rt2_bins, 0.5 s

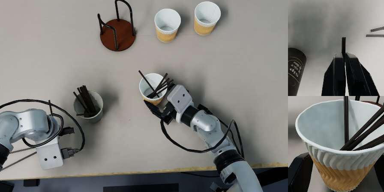R 379 -44 39, 60 76 -26, 79 -62 0, 62. L 255 202 68, 5 -1 -100, -25 97 -2, 3. Camera 65 -18 939, 32 0 -95, 1 -100 0

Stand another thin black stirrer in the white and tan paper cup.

0 128 128 128 128 128 128 70 139 113 191 79 123 178 255
